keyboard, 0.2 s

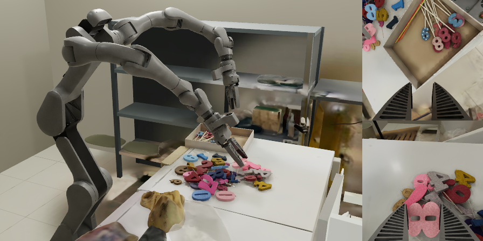R 269 782 1638, 61 77 -21, -33 0 -94, 67. L 280 669 2055, 18 91 -38, -38 42 83, 43. Camera 832, 0 34 94, 100 0 0

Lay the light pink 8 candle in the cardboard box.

R> r29 x4
